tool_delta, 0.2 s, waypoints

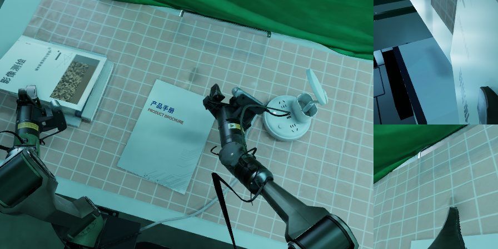R 99 894 370, -5 47 88, 78 57 -26, 60. L -417 913 391, -18 32 93, -11 93 -34, 5. Camera 1032, 0 95 31, 100 0 0

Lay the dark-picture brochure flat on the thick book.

R532576497467521490517 L507516505497501501518
